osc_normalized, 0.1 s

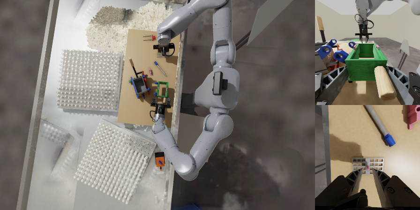R 339 -294 110, 0 1 -100, 99 14 0, 23. L 317 29 142, 0 -97 -26, -100 0 0, 70. Camera 334 175 1167, 1 -7 -100, -99 -10 0

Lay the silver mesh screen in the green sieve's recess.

[0.002, 0.001, -0.020, 0.000, 0.000, 0.000, 0.43, 0.000, 0.000, 0.000, 0.000, 0.000, 0.000, 0.29]
